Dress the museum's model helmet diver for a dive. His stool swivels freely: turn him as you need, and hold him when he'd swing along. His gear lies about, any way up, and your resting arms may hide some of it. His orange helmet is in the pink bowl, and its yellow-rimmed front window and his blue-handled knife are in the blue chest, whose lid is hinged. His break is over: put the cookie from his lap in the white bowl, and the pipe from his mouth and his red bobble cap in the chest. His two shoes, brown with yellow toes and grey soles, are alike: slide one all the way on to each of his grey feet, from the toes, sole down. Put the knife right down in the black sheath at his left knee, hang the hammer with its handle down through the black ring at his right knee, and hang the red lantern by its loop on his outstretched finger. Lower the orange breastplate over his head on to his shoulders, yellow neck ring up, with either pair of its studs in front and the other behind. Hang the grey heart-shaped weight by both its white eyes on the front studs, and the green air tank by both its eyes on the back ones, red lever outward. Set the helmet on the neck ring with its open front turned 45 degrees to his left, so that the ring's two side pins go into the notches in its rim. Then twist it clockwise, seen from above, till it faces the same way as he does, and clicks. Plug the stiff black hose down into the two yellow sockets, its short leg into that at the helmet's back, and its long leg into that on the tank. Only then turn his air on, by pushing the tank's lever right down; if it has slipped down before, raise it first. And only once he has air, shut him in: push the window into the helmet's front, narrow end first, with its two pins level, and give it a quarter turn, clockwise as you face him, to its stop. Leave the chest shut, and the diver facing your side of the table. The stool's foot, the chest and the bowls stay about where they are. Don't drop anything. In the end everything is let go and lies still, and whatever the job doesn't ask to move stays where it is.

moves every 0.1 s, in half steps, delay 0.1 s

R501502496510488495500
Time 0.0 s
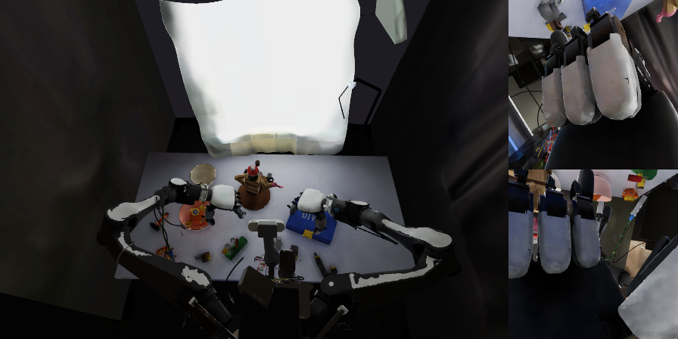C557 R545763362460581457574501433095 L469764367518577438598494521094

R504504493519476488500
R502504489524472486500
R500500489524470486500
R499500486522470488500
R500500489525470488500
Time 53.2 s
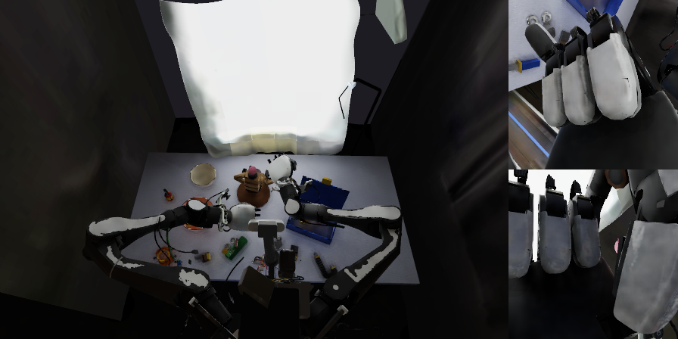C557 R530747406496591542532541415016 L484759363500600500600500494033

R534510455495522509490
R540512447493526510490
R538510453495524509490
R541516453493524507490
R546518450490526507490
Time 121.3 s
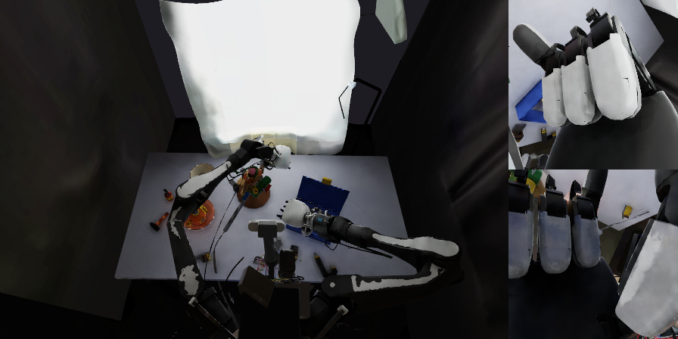C557 R536761356485597483580502440046 L510759425468594490592533522007

R503530432504464493507 L450506533501476501500
R506528435504462493506 L445506531503474503500
R509524437503462494505 L439506525503476503500
R510522436501464496505 L433506522503476503500
R508514461500478497505 L428506513503474503500
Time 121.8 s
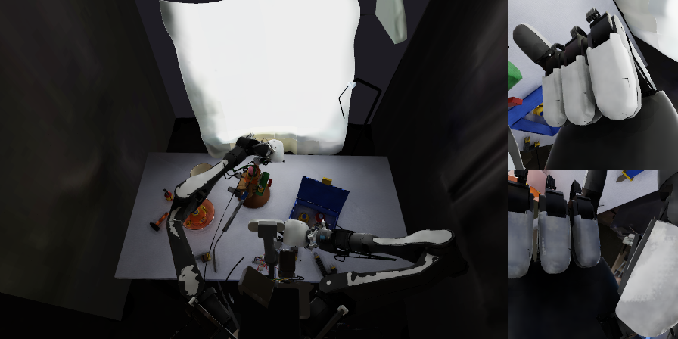C557 R537767342495599484595500468048 L502759429471594483586533538007

R505506483499492499505 L427508506504476504500
R501500499500500500505 L426508497503478506500
R501500501500500500505 L427508490502478504500
R501500501500500500505 L429508483502478504500
R501500501500500500505 L431508477500478506500
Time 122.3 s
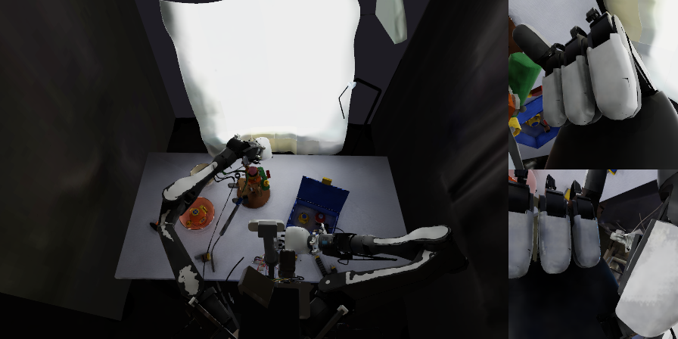C557 R538768338496599483597499474048 L489758429476595479576532556007

R500500500500500500505 L438508476500480506500
R500500500500500500505 L445508474500484506500
R500500500500500500505 L454508476500488506500
R500500500500500500505 L460510479499490507500
R500500500500500500505 L465510482499490507500
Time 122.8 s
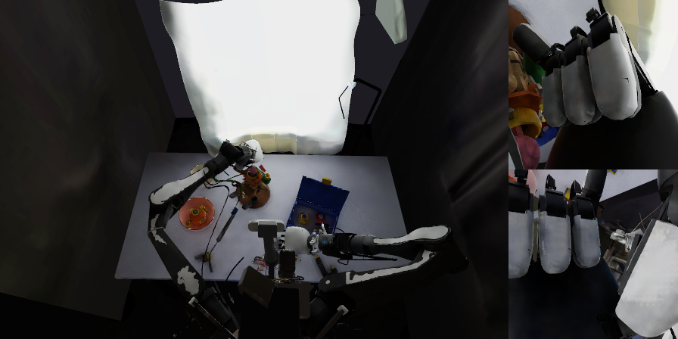C557 R538768338496599483597499474049 L481758423480595476567531567007

R500500500500500500505 L468510481499492507500
R500500500500500500505 L471510487499492507500
R500500500500500500505 L474510490497492506500
R500500500500500500505 L480498501497496506500
R500500500500500500505 L486486506497498506500
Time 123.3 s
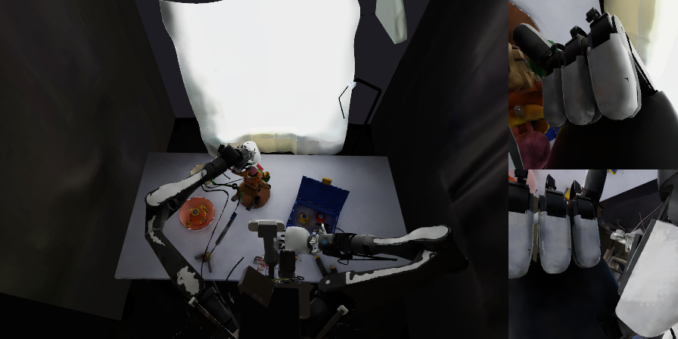C557 R538768338496599483597499474049 L479758421481595475563532571007

R500500500500500500505 L488474508
R500500500500500500505 L493470505
R500500500500500500505 L499472501
R500500500500500500505 L499478501
R500500500500500500505 L496482502
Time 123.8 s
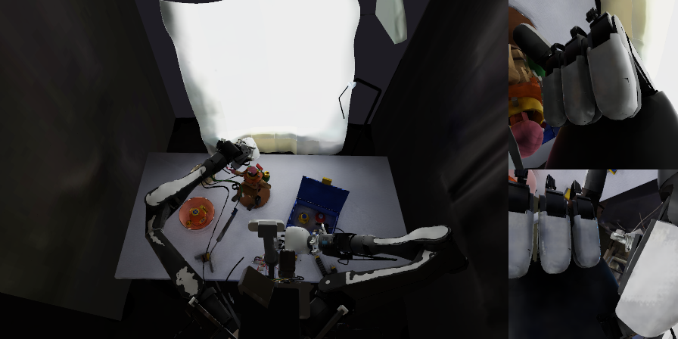C557 R538768338496599483597499474049 L477752422478594474561534571007

R500500500500500500505 L497484500
L497484500
L497484500
L499488499
L499494499
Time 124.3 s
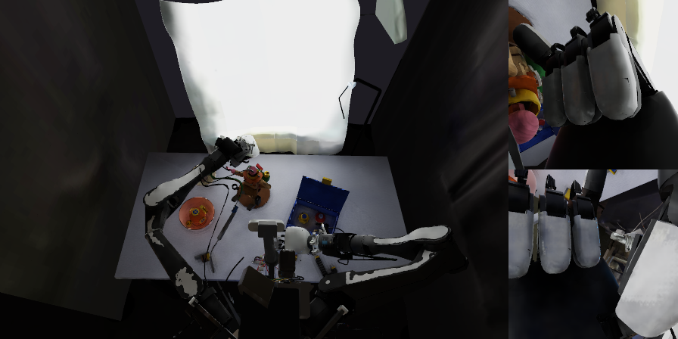C557 R538768338496599483597499474049 L477749422478594474561534571007

hold
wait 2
R499524504
R496542507
R494552500
R491546498
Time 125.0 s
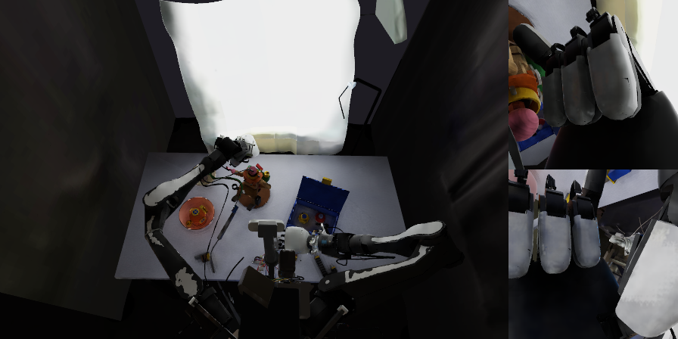C557 R538773340497599485597499474049 L477749422478594474561534571007

R491538495
R493530493
R495524493
R497520494
R497520497
